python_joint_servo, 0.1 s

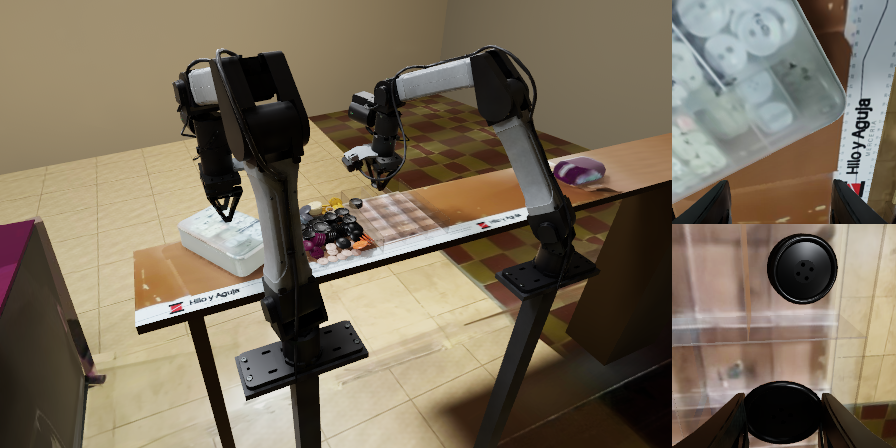R joints 26 125 104 -63 0 -65, 401 -78 73, 9 5 -99, 100 1 10, 35. L joints 10 98 83 -76 0 100, 301 327 142, -1 0 -100, -100 0 1, 47. Camera -449 403 578, 77 -33 -55, -39 -92 0
right.servo_j([0.458, 2.181, 1.821, -1.107, 0.001, -1.129])
right.gripper.move(0.035)
left.servo_j([0.170, 1.708, 1.451, -1.327, -0.003, 1.743])
left.gripper.move(0.047)

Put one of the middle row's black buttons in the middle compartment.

right.servo_j([0.457, 2.258, 1.849, -1.123, 0.002, -1.130])
right.gripper.move(0.028)
left.gripper.move(0.048)
